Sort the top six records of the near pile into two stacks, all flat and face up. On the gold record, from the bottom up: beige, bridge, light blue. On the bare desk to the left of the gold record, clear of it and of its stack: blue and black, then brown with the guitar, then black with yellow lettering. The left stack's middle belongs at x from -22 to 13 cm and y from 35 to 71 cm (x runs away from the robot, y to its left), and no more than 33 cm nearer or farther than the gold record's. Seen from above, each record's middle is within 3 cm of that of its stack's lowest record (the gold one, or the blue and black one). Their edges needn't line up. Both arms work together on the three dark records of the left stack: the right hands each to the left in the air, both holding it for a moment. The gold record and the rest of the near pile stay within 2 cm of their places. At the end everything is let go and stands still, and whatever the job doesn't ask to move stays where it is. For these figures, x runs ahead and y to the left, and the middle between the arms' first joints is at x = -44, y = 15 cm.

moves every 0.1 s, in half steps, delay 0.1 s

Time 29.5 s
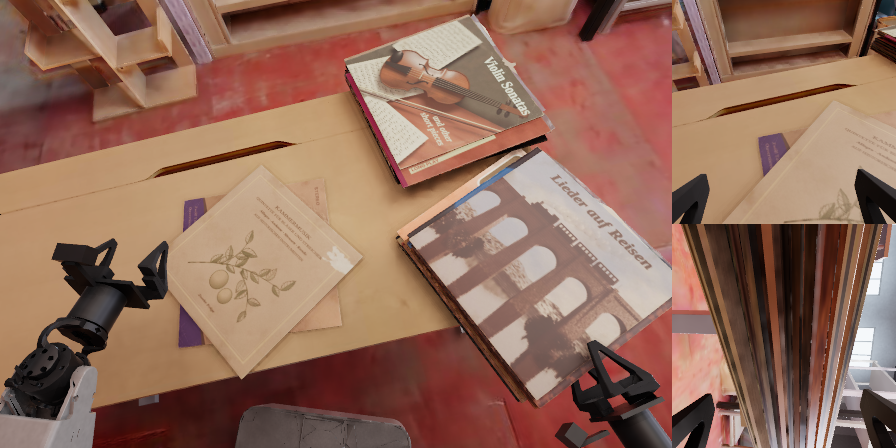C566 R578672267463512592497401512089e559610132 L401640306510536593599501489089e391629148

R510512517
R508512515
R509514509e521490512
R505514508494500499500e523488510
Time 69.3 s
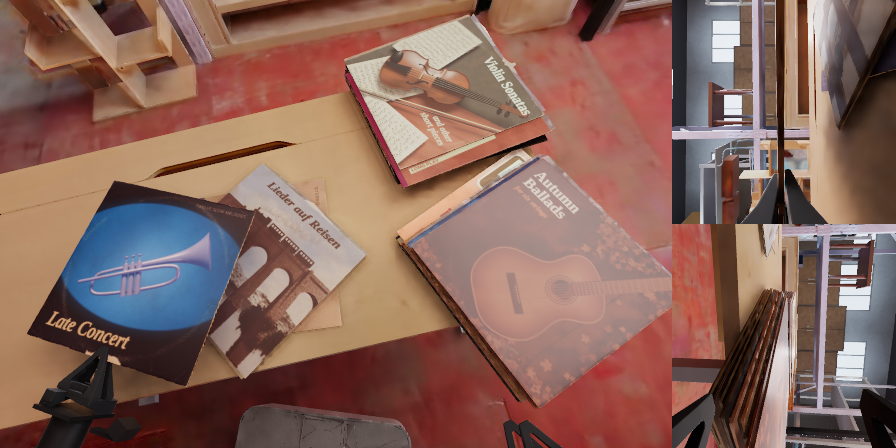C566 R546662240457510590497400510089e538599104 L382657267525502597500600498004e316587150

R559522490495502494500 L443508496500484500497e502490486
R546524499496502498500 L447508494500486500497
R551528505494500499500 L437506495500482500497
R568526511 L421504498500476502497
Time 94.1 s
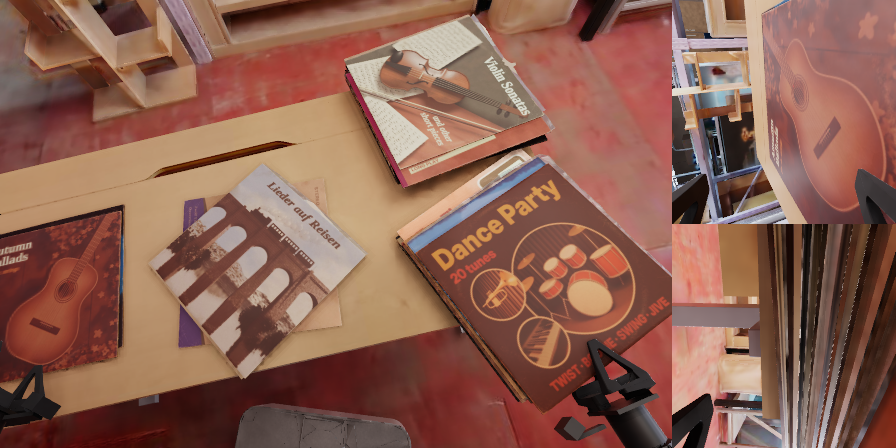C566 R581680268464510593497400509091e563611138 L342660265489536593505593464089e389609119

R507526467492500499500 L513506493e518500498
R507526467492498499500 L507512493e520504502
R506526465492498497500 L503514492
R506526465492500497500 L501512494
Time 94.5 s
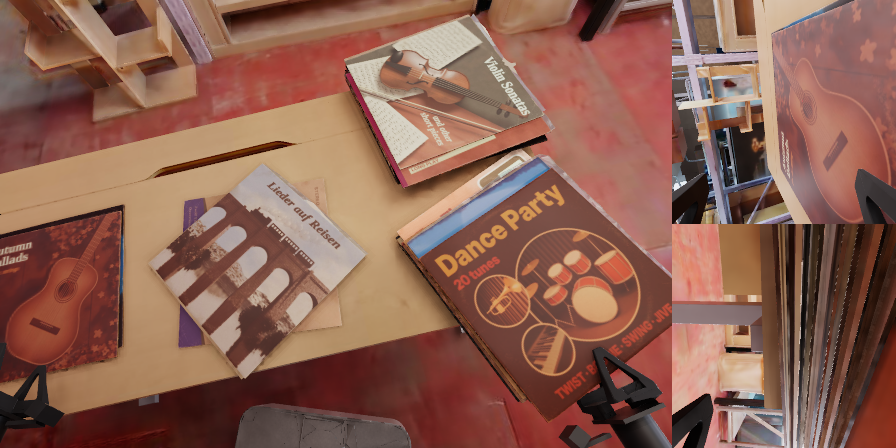C566 R583680265464509593497400509091e563610136 L345659264492534594502594466089e390608118

R504526465490500497500 L499512494
R504526465492500499500 L499514494
R503514468492498499500 L500508496
R503504470492498499500 L500506498e515506504
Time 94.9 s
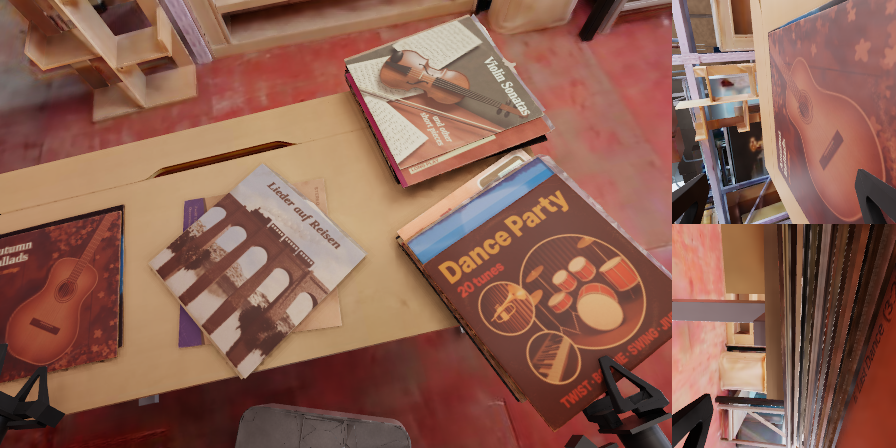C566 R584680261464510593497400509091e563608134 L345659264492535593502594465089e391608118

R501486476492498499500 Le515506504
R498474484
R495470494
R496462502508500503500
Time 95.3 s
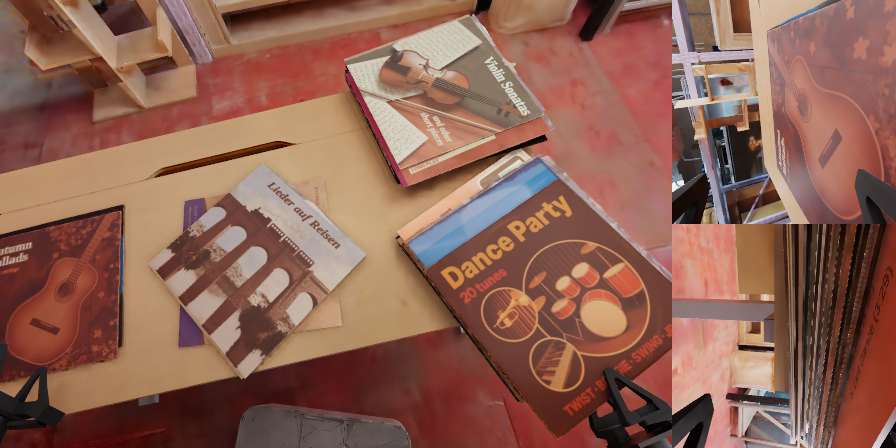C566 R584679256464516592495401516091e564605130 L345660264492535593502594465089e393609118

R497460506517500506500
R499464506517500508500
R501476506511500505500
R501478506510500503500
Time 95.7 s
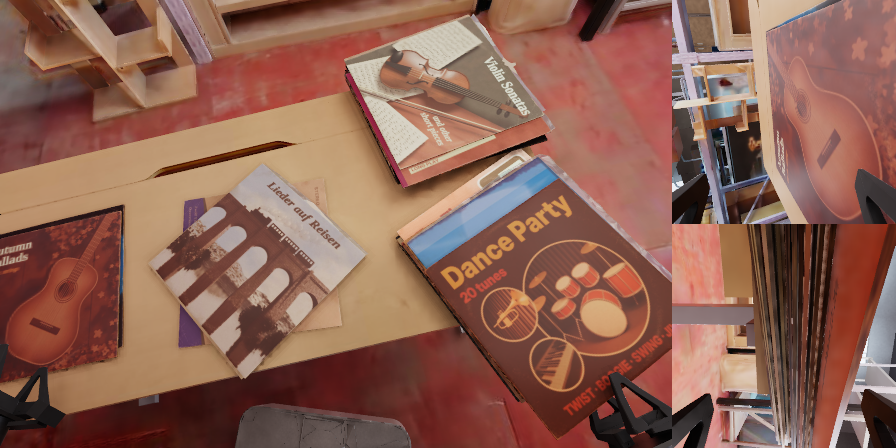C566 R583675256463510592498400510091e564604128 L345660264492535593502594465089e393609118

R501474506513500505500
R501472506513500505500
R501474506513500505500e484514502
R501476506513500505500e482516502
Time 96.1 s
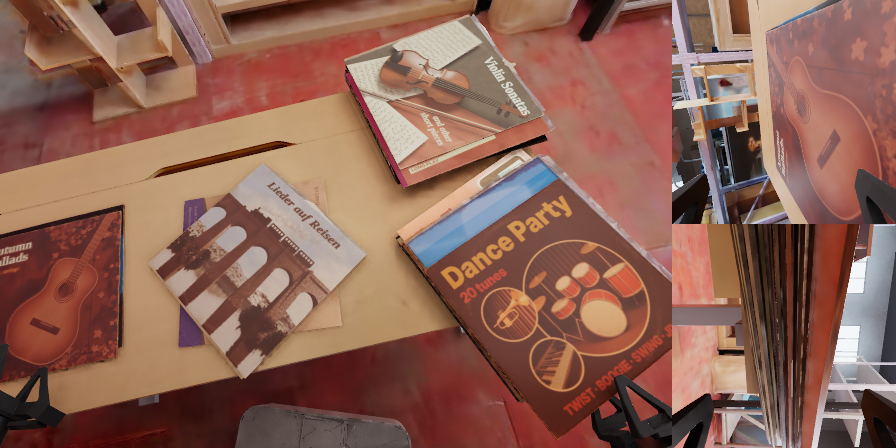C566 R584672255463505593499400505091e564604128 L345660264492535593502594465089e393609118

R501482508509502505500
R499488508504502504500
R499488508
R499488506
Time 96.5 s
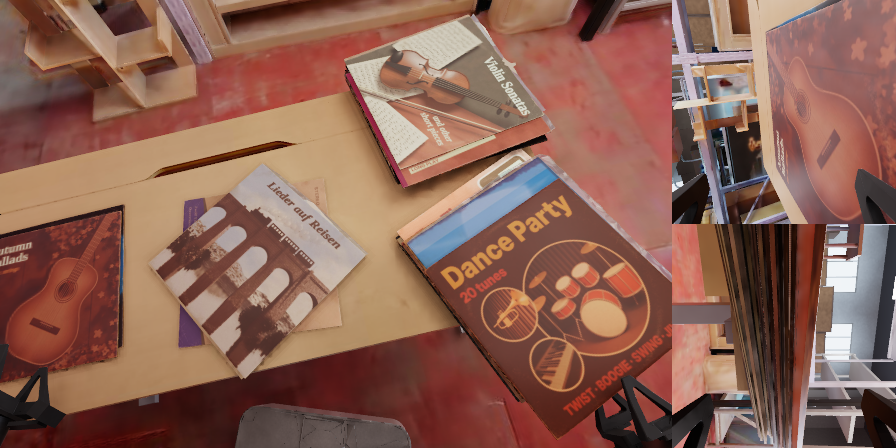C566 R585671255463502593500400502091e562606128 L345660264492535593502594465089e393609118

R499488506
R499488506
R499490506
R498492504
R500496502
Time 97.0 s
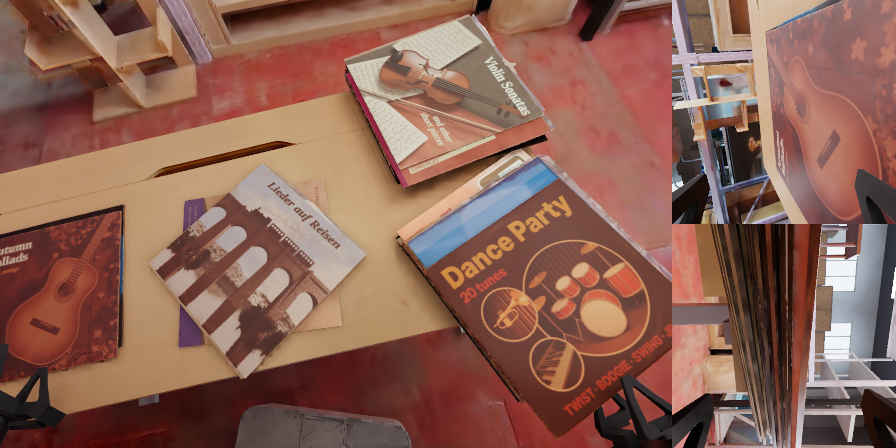C566 R584670256464501593501400501091e562606128 L345660264492535593502594465089e393609118

R498498502
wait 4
R503500494
R505500487
R505500487
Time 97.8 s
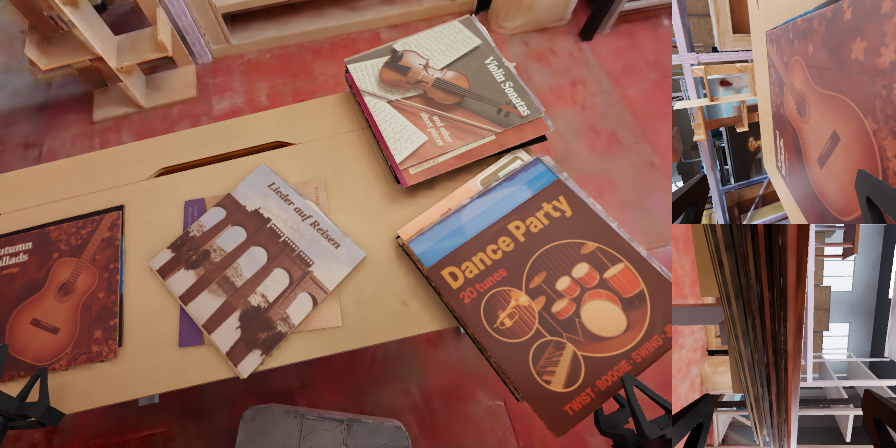C566 R584670256464500593501400500091e562606128 L345660264492535593502594465089e393609118

R501502492
R502502496
hold
hold
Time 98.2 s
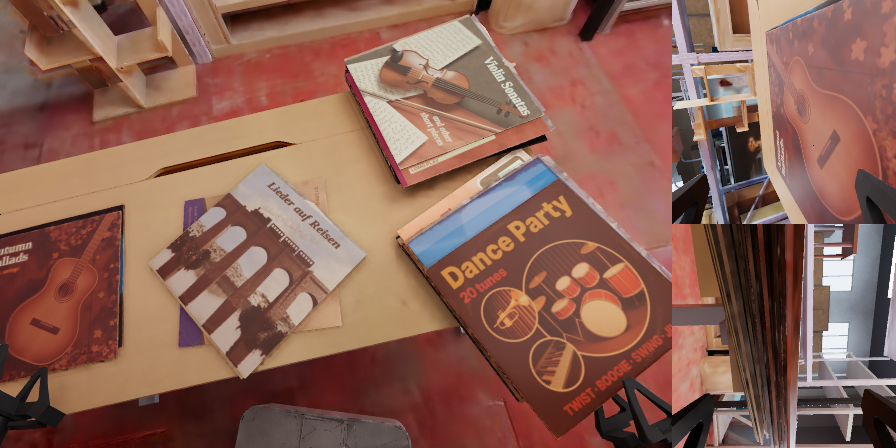C566 R584670255464499593502400500091e561605128 L345660264492535593502594465089e393609118

R500500500500498500460
R498500502500498500460
R500500502500500498460
R500500500500500498460
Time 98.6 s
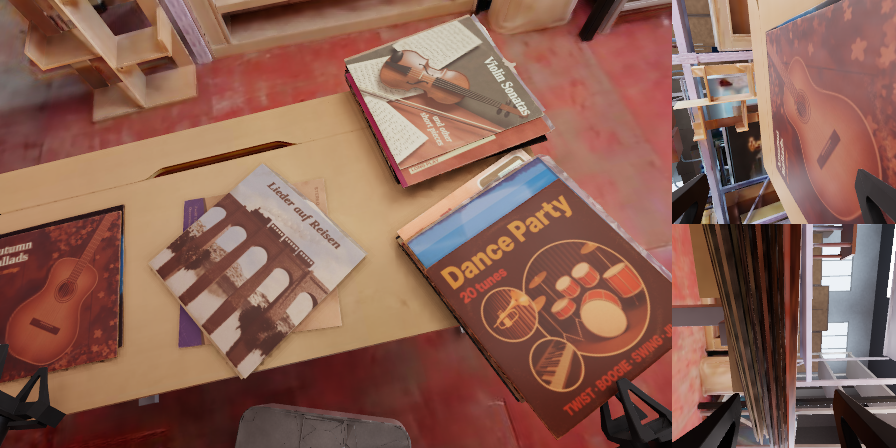C566 R584669255463499593502400500048e562605128 L345660264492535593502594465089e393609118

R498500500500500500460
R500502500500500500476
hold
hold
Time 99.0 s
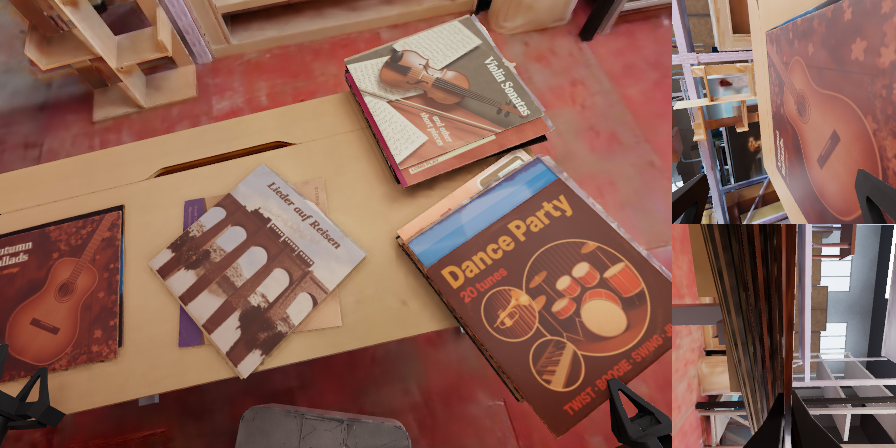C566 R585669255464499593501400499004e562605128 L345660264492535593502594465089e393609118

hold
R500490500 L514498499502504498500
R500480500 L526498497504508498500
R488466499 L552496494506516497500
R476454499 L572496492508522497500
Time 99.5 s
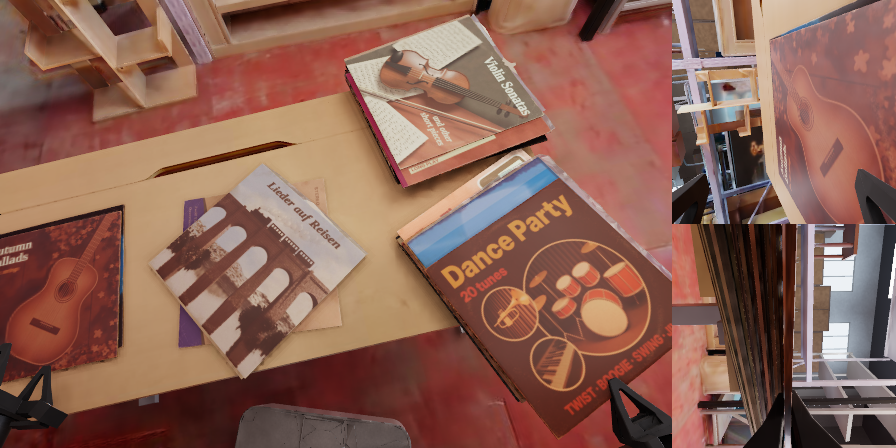C566 R584668255464501593501400501004e561604126 L348659264496533594502594467089e393608118

R474456499 L559498488506520497500
R458458500506498503497 L555496488506520497500
R442464502506498503497e463506472 L561494491508522499500
R430460503506500503497e455510471 L573494490508526497500
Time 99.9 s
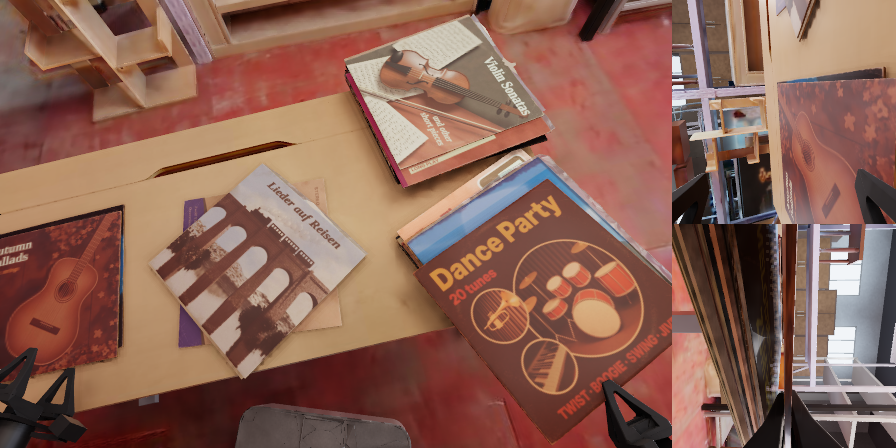C566 R578663254462504592499400504004e560602122 L361659263509528595500596472089e392606115

R426462502506500503497 L575496490508526495500
R424466500506500503497 L567494491508524497500
R426470500506500503497 L565496491508524499500e492494497
R448472504506500503497e458512484 L547498491504516500500e502498498
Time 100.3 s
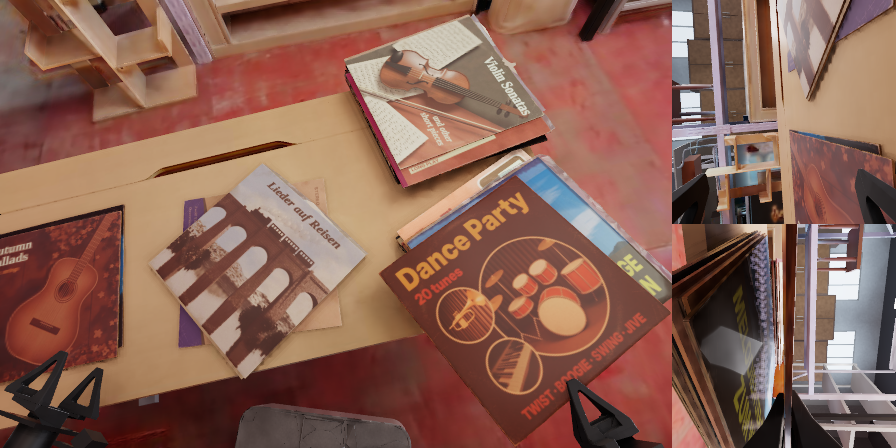C566 R564659254461504592499400504004e553602116 L376657262527522594497598478089e389604114

R446472504506498503497e454516487 L546496493504514498500
R440472506506500503497 L557494492508518495500
R424468506508500503497 L573494490510524495500
R446472504508500503497 L546498493504518500500
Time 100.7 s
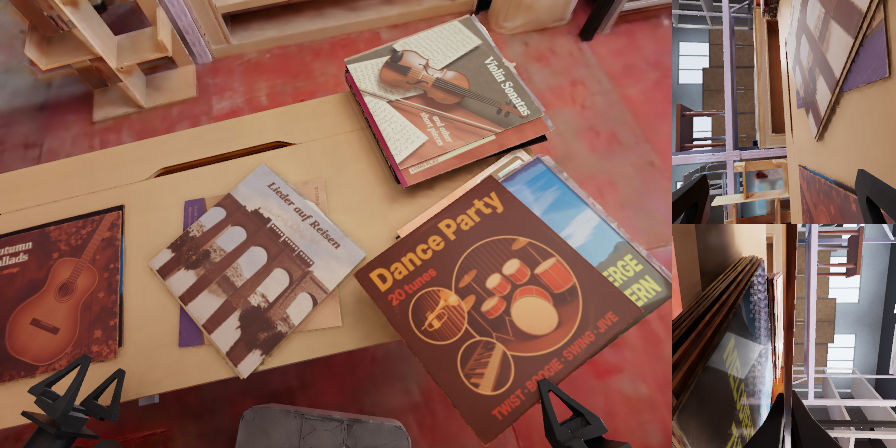C566 R553657255460504592499400504004e546604113 L388656261539516591497599483089e388604114

R446480502506500503497 L542498494504516500500
R438484503e447516490 L555494492508520497500e488504505
R426476506506500503497e438518488 L573494490510524497500e485506508
R444476506507500505497 L548500495504516498500
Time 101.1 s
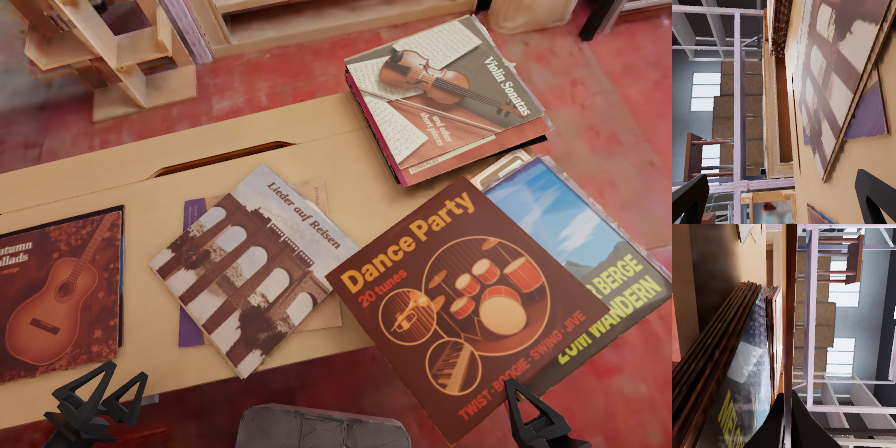C566 R541656254459504591498400504004e540605111 L399656259551513585497599487089e385604114

R444478506506500503497 L544494499506516497500
R440480506506500501497 L552492496508520499500
R430474507508500503497e449512493 L570494493510524497500
R446478504507500505497e451512495 L550496495506518497500
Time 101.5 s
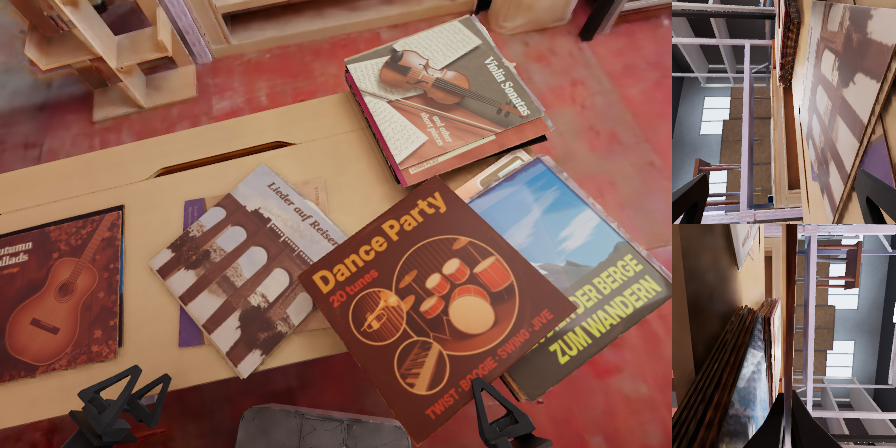C566 R530655255458504591498400503004e532607109 L410655257561508579497600492089e382605116

R442482504507500505497 L542496500506516499500
R436478507506500503497 L550494499508518499500
R428474508506498501497 L566494497508522497500e453514527
R448474506506500503497 L546494499506514497500e456510523
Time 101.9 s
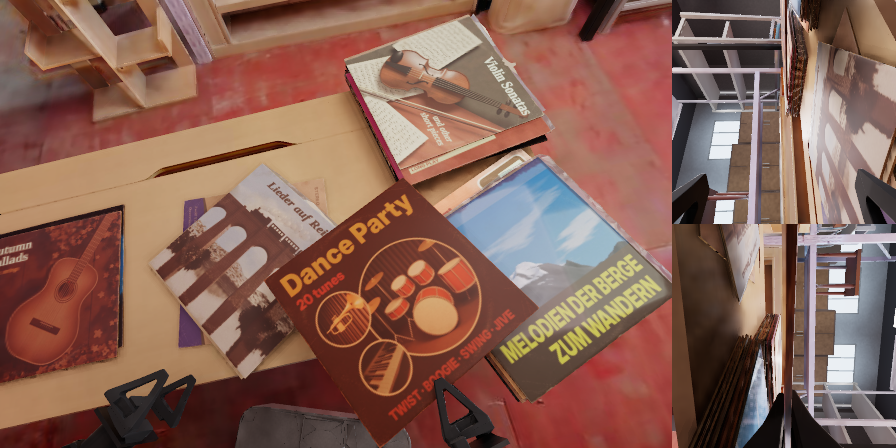C566 R517655255457504590499400504004e524608108 L421654256571504571498600497089e378607119

R448480504506500503497 L533494507504510500500
R438482505506500503497 L530496515504508500500
R426478506506500503497e457506497 L546494517504508498500
R446476506506500503497 L536494514504506500500e480516524
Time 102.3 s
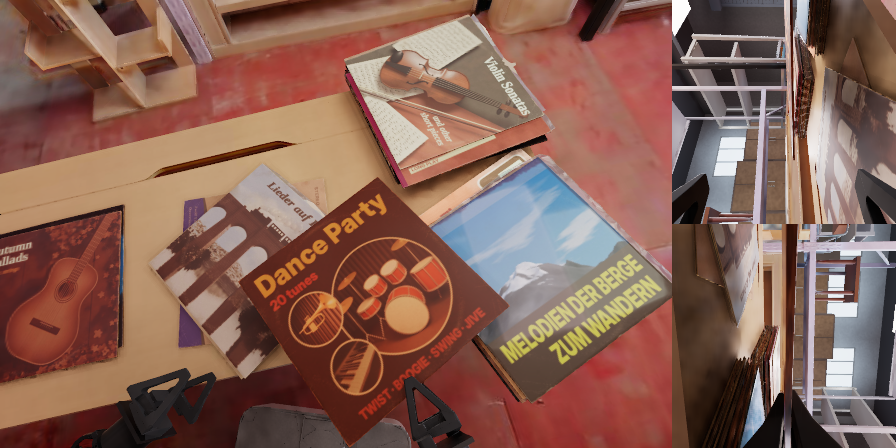C566 R506655255456504590499400504004e520608108 L430653258576501565499600500089e374610123

R448478506506500503497 L528496521e482516524
R448480506506500503497 L527498523
R448480506506500503497 L525498525
R456476507506500503497 L523492524
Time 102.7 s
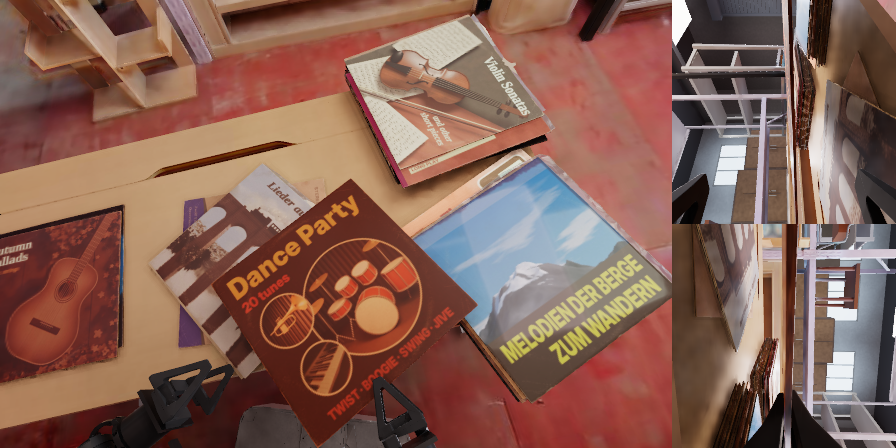C566 R495655255455504589499400504004e514609107 L436654261578501563498600500089e373613127

R471476507506502503497 L522494520
R483478508506502503497 L520496518e500514518
R489480507506502503497e506502503 L520496518e496512519
R489482507506500501497e512502503 L516496514
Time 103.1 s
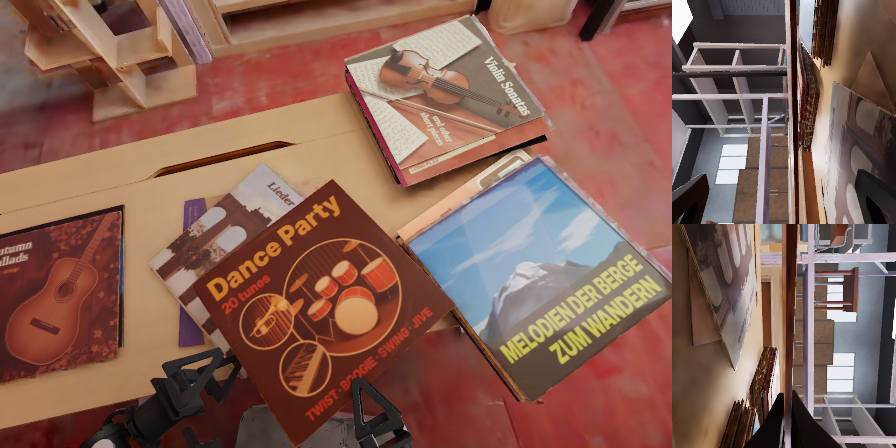C566 R488654255454503589500400504004e511609107 L441652265577500564499600501089e375616130

R489480507506500503497 L509498513
R493480507506500503497 L507500509
R497480506506500503497 L509498509
R499480506506500501497 L511498509
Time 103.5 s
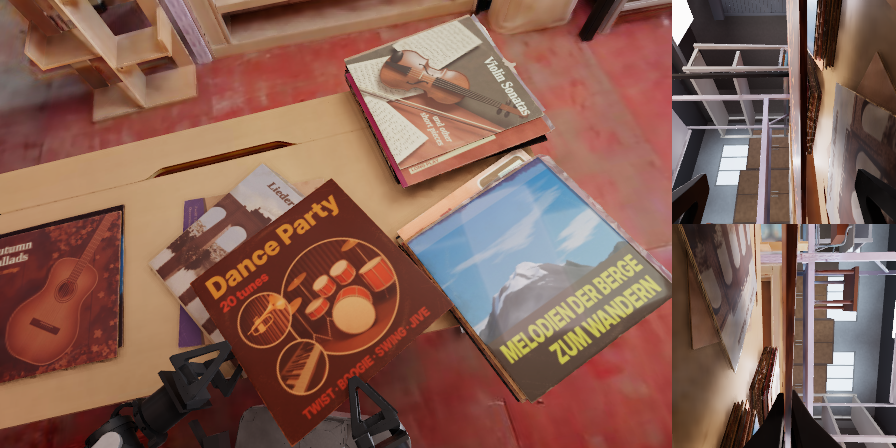C566 R487654255455503589500400504004e512609107 L443652267577500563499600501089e375618132

R501480506506502501497 L511498509
R501480506506502501497e514500502 L507498507
R501480506506500503497e514500502
R498486502504498504497
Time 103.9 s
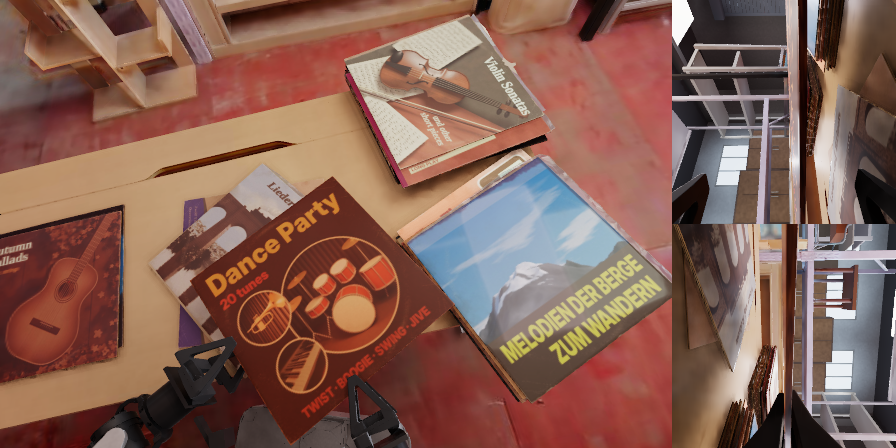C566 R486653256455502589500400503004e512609107 L444652268577500563499600501089e376619133

R500492502
R500496502
hold
hold
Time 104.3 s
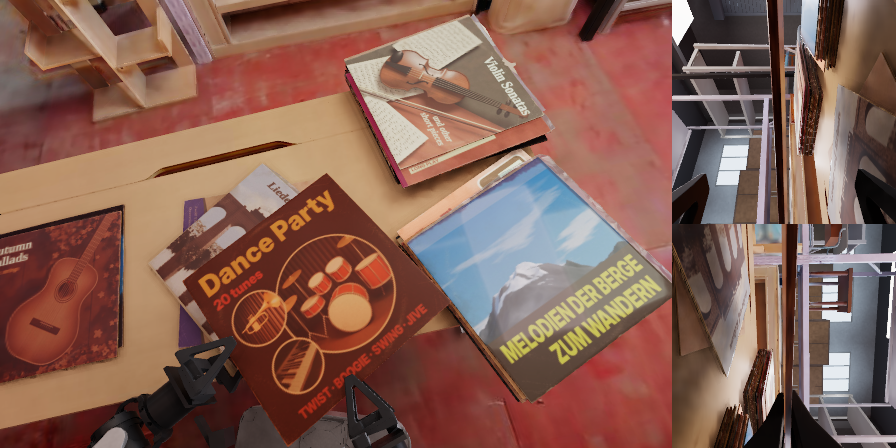C566 R486652256454501589501400501004e513609107 L444652268577500563499600501089e376619133

hold
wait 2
L500500498500500498460
L500500498500500498460
L500500500500500500460
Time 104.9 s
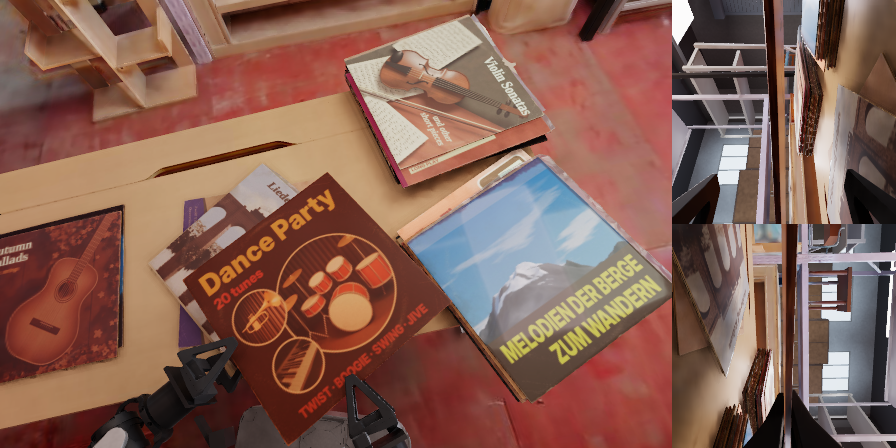C566 R486651256454501589501400501004e513609107 L444652268577500564499600501066e376619133

L500500500500500500460
L500498500500500500461
L500498500500500500476
hold
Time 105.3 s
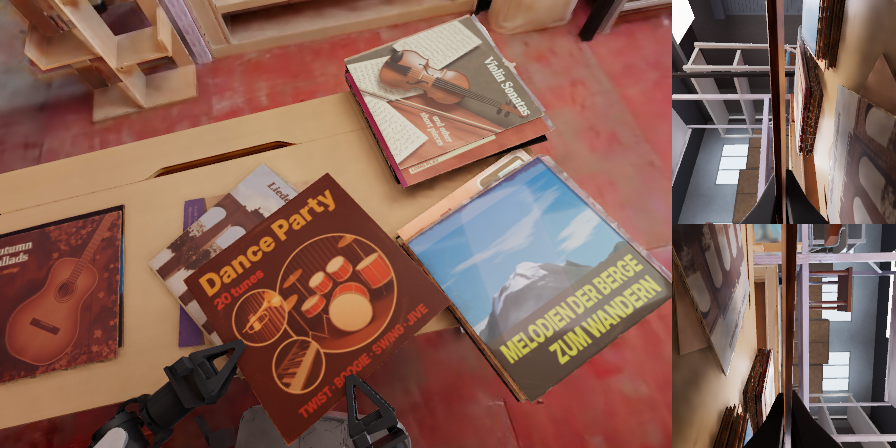C566 R486652256454501589501400501004e513609107 L444652268577500564500600501004e376619133

hold
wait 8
R502500498500500500540
R502500498500500500540
R502502496500500498540
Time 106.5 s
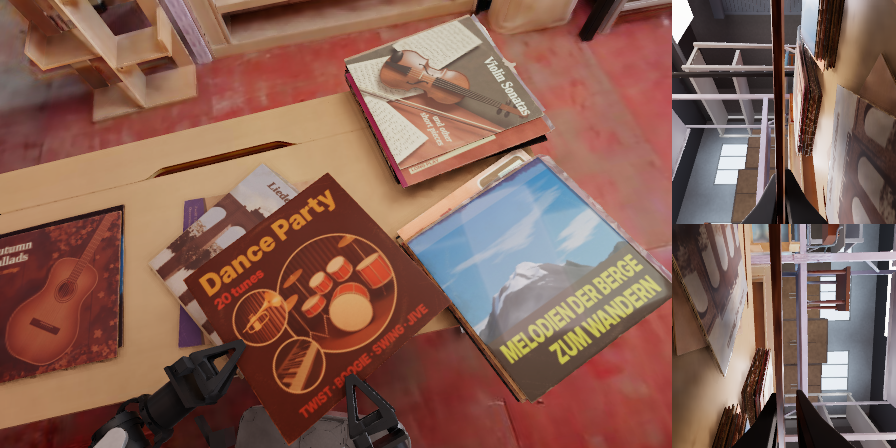C566 R486651256455499589502400500022e513609107 L444653268577501564499600500004e376619133

R503508492498500498540 L500496500
R512510483498500498540 L486492501502496496497
R522512476498500496531e531482487 L472492501502492496497
R543518467496500496514e546474481 L448496502502486498497
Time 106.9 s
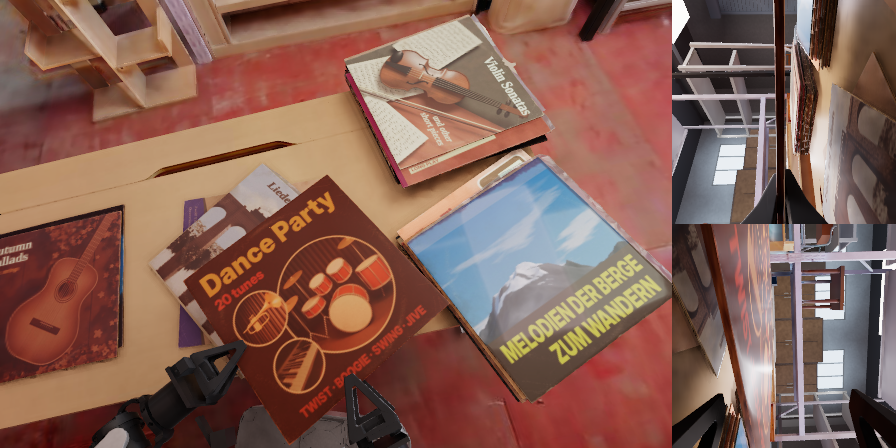C566 R487649255455497589503400498081e515608107 L443654268577501564498600500004e376618133

R558522462493498495500 L430502499500480500497e483476476
R557522466493500495500 L437502497500482498497e483478476
R555526470492500497500 L437500497500482498497
R560530476492500497500 L433502497500482500497
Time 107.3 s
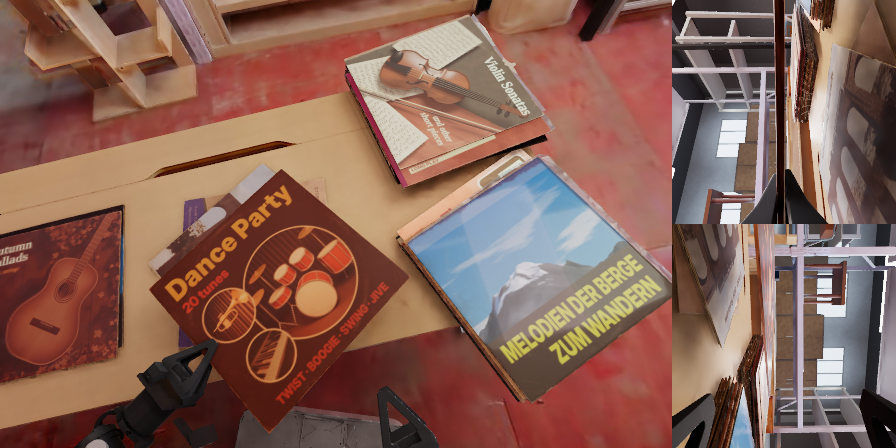C566 R499650251456499590501400499089e522604104 L431655268568501574499600500004e375615129

R568536477492498497500 L422500500500478498497
R548528483493500495500 L452496499500486498497
R547528485493500495500 L456498499500486498497
R554530482492500497500 L444498500502482498497
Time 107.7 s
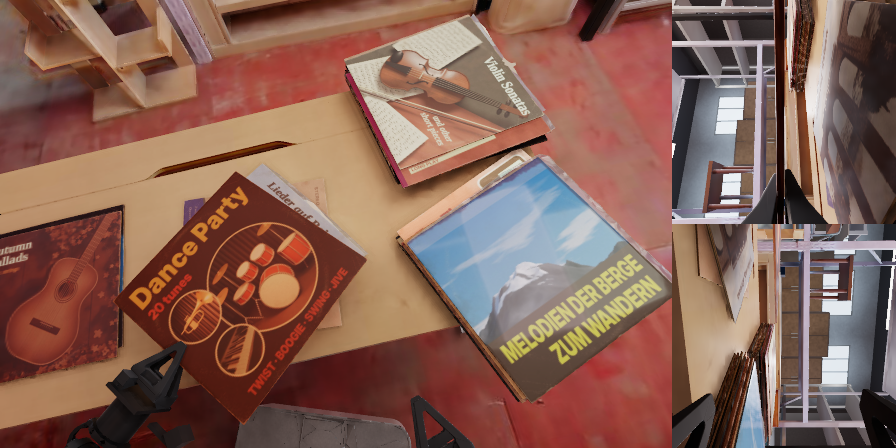C566 R510653248456501590500400501089e528602103 L418656268559502581498600499004e375612125

R570534480492500497500 L424498502502478498497e502486482
R555530484493500495500 L446500500500484500497e499490488
R549528487493500495500 L453506495498488500497
R555528484492500497500 L441504498500484498497
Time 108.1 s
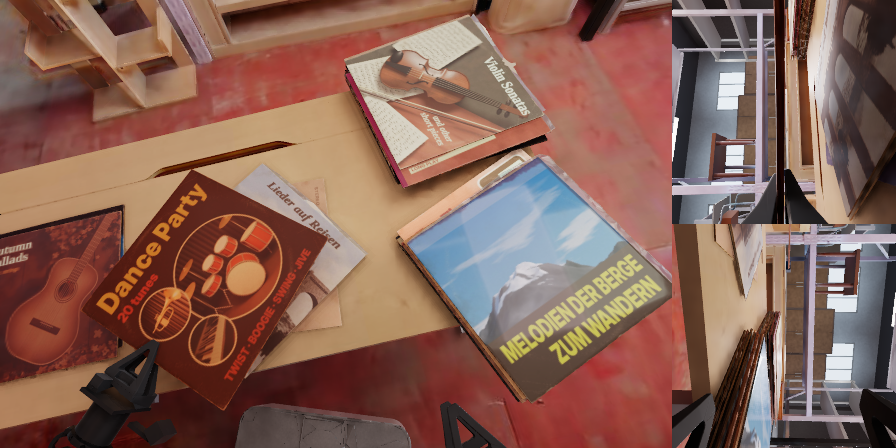C566 R521657246457504590498400504089e532600103 L406656269548502588498600499004e376610122

R571532482492500497500 L422502500500478498497
R555530484491500495500e502500502 L444500502502484500497
R551528487492500497500e496504502 L454500499500486500497
R557528486494500499500 L445504498500484498497e531500493
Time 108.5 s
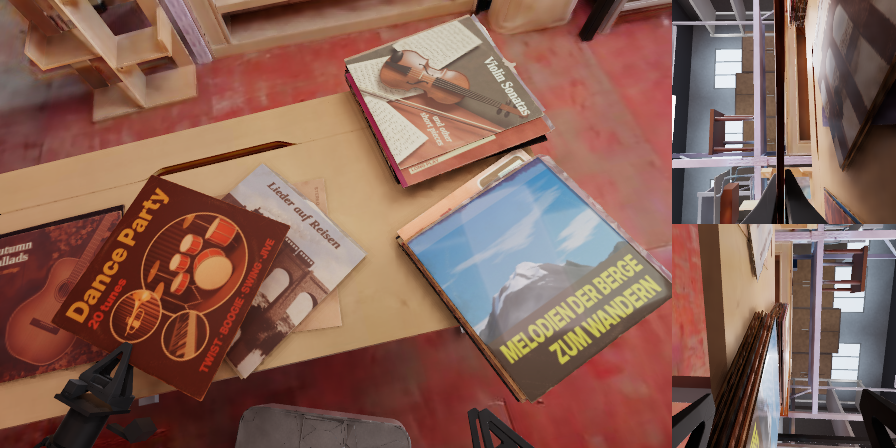C566 R532659244457507590497400506089e536600104 L394657268538502593498600498004e378608120

R567534483492500497500 L424502500500478498497e540502494
R551528487493500495500e498506504 L446502500502482498497
R555522490493500495500e499508506 L454502499500484498497
R557526488494502497500 L444502500500484498497
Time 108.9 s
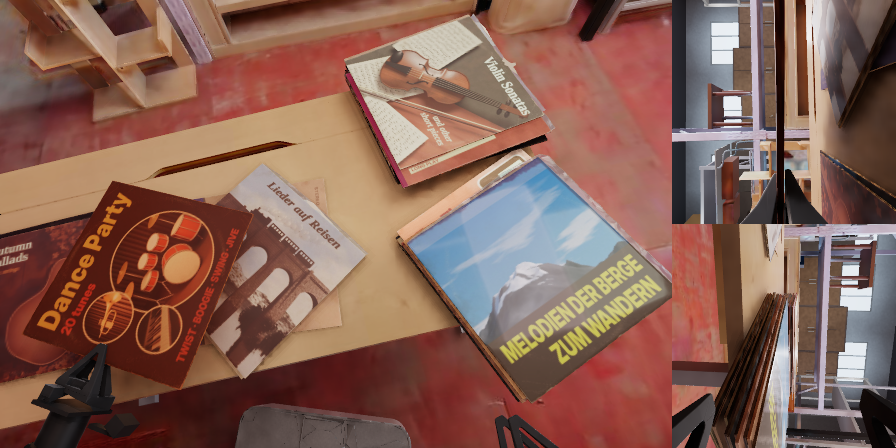C566 R543663242458510590496400509089e537600105 L382658268526503596499600498004e383609119

R567536483492502497500 L424502500500478500497
R551530485494502497500 L444502500502484502497e521506504
R554524496494500497500 L452502501502486500497
R557522504 L444500504502484498497
